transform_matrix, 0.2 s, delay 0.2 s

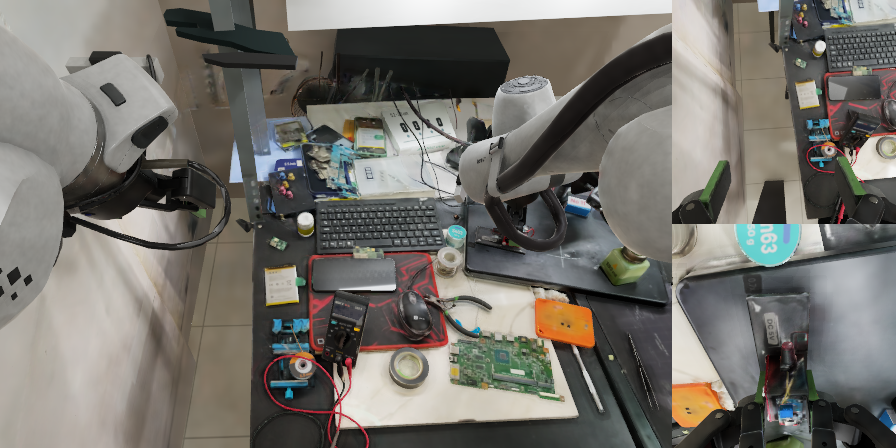R 581 -333 71, -8 -24 -97, 96 -30 0, 33. L 346 231 402, 48 -2 -88, 1 -100 3, 91. Camera 0 29 795, 64 0 -77, 1 -100 1
right matrix: 0.285 0.955 -0.078 0.581 0.924 -0.295 -0.244 -0.333 -0.256 -0.003 -0.967 0.071; gripper: 0.033
left matrix: 0.877 0.008 0.480 0.346 0.021 -1.000 -0.022 0.231 0.479 0.029 -0.877 0.402; gripper: 0.091

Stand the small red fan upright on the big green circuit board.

right matrix: 0.285 0.955 -0.080 0.525 0.922 -0.296 -0.248 -0.321 -0.260 -0.003 -0.966 0.084; gripper: 0.000
